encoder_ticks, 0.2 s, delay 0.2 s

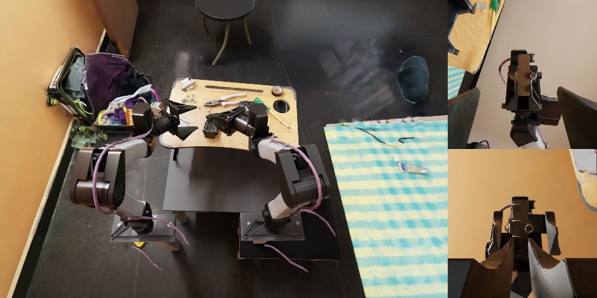R joints 14 88 36 36 -36 96, 353 -13 174, 62 75 -23, -35 0 -94, 16. L joints -4 88 35 32 44 -92, 356 59 166, 62 -74 -25, 36 -1 93, 87. Camera -153 -33 892, 46 -2 -89, -1 -100 2
2202,3052,2457,2453,1643,3140,16,1999,3046,2449,2415,2549,1006,87

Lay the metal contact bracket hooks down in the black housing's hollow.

2203,3048,2461,2456,1639,3145,0,1995,3048,2459,2411,2549,1002,87
